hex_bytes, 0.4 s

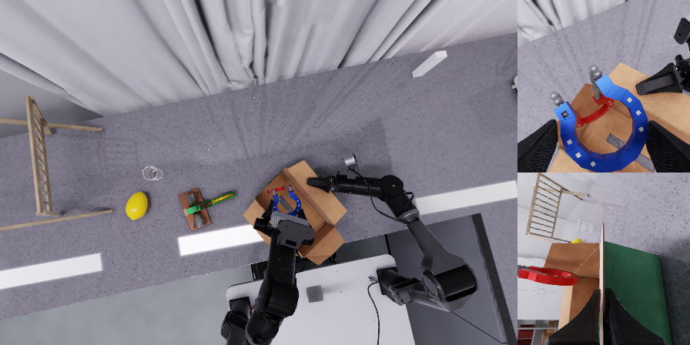R 166 752 32, -96 26 10, 28 93 25, 3. L 70 623 -46, 14 70 70, 95 10 -30, 76. Camera 867, 0 100 8, 100 0 0

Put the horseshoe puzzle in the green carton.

800800800800800800FFF7227E59C487E6D975B58F
